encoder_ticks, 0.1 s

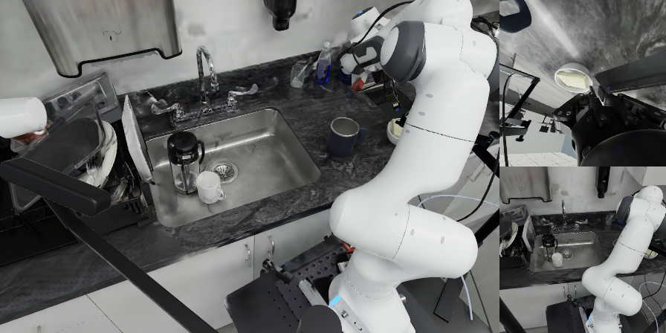R joints -53 34 17 -94 -44 107 112, 414 -493 243, -50 -30 -81, 70 -69 -18, 18. Camera -153 403 997, 57 -32 -75, -49 -87 0
1448,2438,2241,983,1546,3266,3319,18

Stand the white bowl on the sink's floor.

1446,2436,2238,975,1545,3271,3319,18
